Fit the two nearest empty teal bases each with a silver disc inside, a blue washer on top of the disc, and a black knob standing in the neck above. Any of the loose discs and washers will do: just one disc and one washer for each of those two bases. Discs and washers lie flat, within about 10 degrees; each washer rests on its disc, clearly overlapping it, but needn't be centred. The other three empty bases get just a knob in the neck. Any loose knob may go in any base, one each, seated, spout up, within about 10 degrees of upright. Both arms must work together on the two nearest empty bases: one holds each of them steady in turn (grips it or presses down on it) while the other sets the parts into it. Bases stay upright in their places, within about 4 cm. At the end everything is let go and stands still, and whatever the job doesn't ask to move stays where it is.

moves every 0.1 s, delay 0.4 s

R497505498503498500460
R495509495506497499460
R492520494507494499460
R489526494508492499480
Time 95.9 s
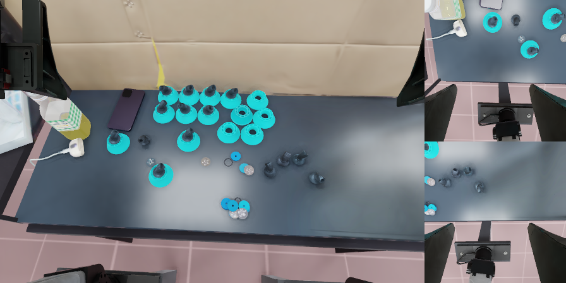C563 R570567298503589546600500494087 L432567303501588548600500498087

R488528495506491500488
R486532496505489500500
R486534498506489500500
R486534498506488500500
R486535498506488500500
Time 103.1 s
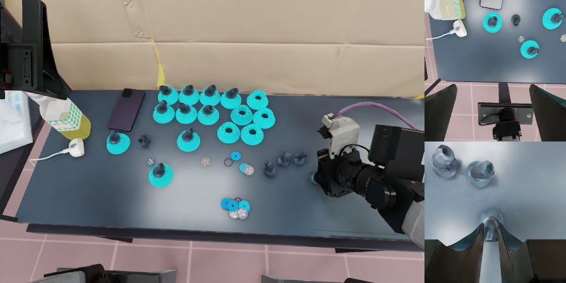C563 R557639295479579557594501534016 L432567303501588548600500498087

R479463542507501503500
R480477540504503503500
R482482541504504502500
R482480543505504501500
R482479544506504501500
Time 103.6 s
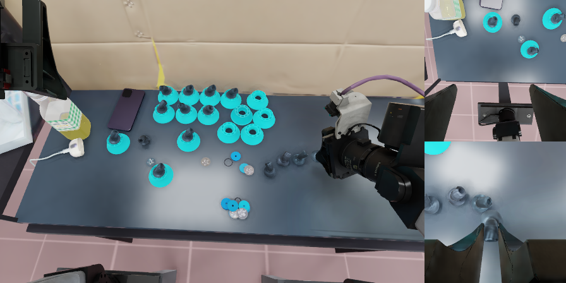C563 R554624305477570567594497535016 L432567303501588548600500498087

R488482533505504501500
R487484533506504501500
R485485538506503501500
R480484545507503501500
R486486533505503500500
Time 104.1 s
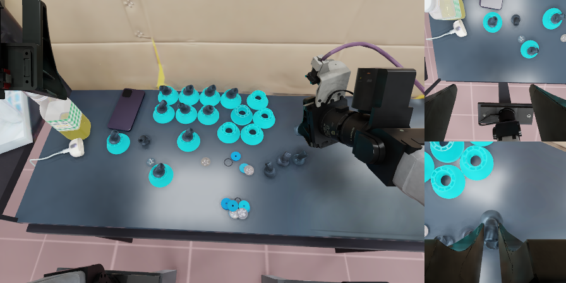C563 R546620319474568569594500535016 L432567303501588548600500498087

R485488533505503500500
R484488538507503500500
R479490545507503501500
R485491532505503500500
R485494533506503501500
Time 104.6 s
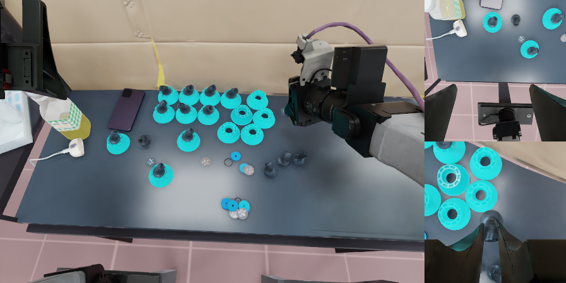C563 R539618332474564572594501533016 L432567303501588548600500498087

R483495538507503501500
R480498542507503501500
R484499529505503501500
R490504519504503500500
R493507513504503500500
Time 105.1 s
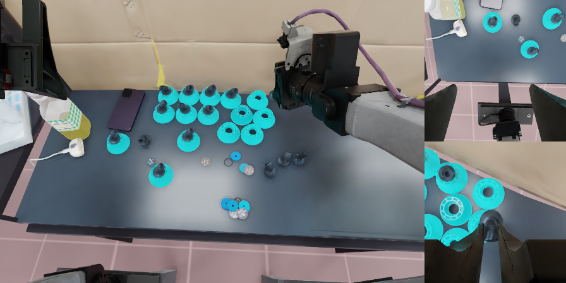C563 R533619346473559576595501533016 L432567303501588548600500498087

R494511510503502500500
R494514506
R495516502
R495516500
R495513498
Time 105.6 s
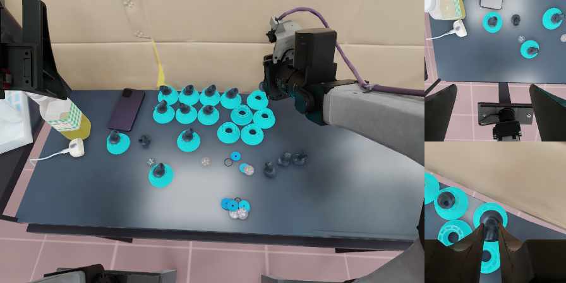C563 R529622353473555579595501531016 L432567303501588548600500498087

R496512498
R496512499
R497514498
R497516497
R497513497
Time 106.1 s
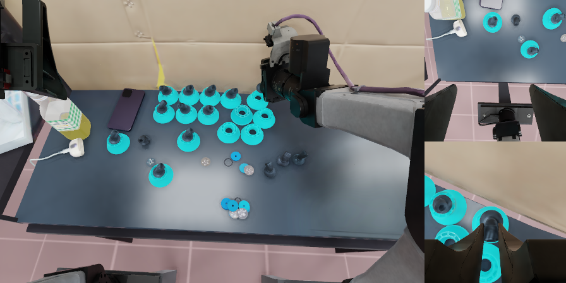C563 R528626355473554580595501531016 L432567303501588548600500498087

R497509498
R497506498
R497505499
R497505499
R497505499
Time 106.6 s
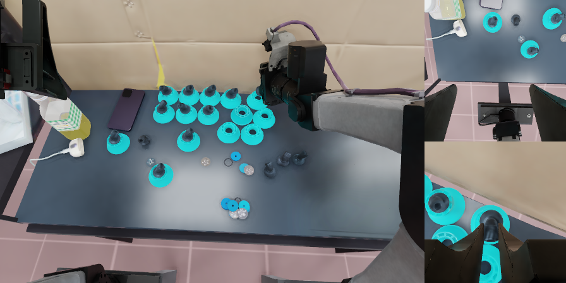C563 R528630354473554579595502531016 L432567303501588548600500498087

R497505498
R499503499
hold
hold
hold
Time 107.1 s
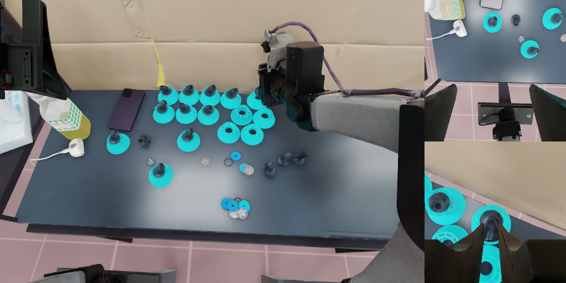C563 R528630354474555579595501531016 L432567303501588548600500498087

hold
R500502499
R500504497498500500500
R501506496
R502507495496501499500
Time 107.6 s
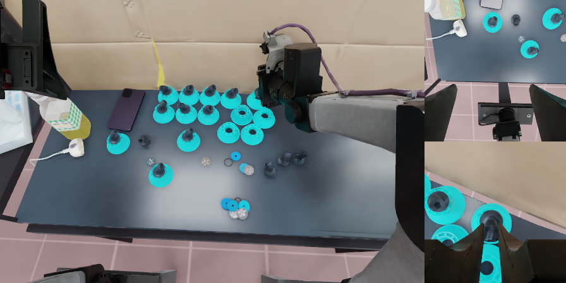C563 R528631354475555580595501530016 L432567303501588548600500498087

R502508495496501499500
R502507497
R501505498
R501504498
R500504498
